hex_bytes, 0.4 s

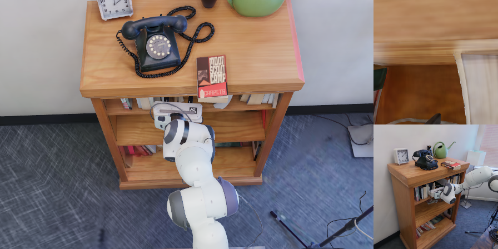R -29 1675 1014, 7 6 100, -100 0 7, 71. Camera 2061, 0 89 45, 100 0 0

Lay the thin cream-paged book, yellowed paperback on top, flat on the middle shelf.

8008017FD800800800388
